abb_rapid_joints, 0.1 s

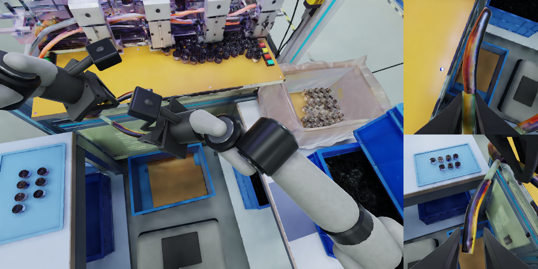R joints -10 40 -25 -133 13 44 -45, 431 21 283, 21 80 -57, 97 -25 1, 23. L joints -47 42 -45 -103 24 53 -44, 520 87 283, 21 -46 -86, -91 -41 0, 12. Camera 268 -40 652, 37 -14 -92, -16 -98 9
T_ROB_R: MoveAbsJ [-9.9,40.3,-25.3,-133.4,13.1,44.5,-44.9], vmax, fine, tool0;
T_ROB_R: g_MoveTo 23.2;
T_ROB_L: MoveAbsJ [-47.0,41.7,-44.7,-102.9,23.7,52.7,-43.6], vmax, fine, tool0;
T_ROB_L: g_MoveTo 11.9;

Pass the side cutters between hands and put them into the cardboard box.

T_ROB_R: MoveAbsJ [-9.9,40.4,-25.3,-133.4,13.2,44.3,-44.9], vmax, fine, tool0;
T_ROB_R: g_MoveTo 0.0;
T_ROB_L: MoveAbsJ [-47.0,41.9,-44.7,-102.9,23.8,52.7,-43.7], vmax, fine, tool0;
T_ROB_L: g_MoveTo 0.0;
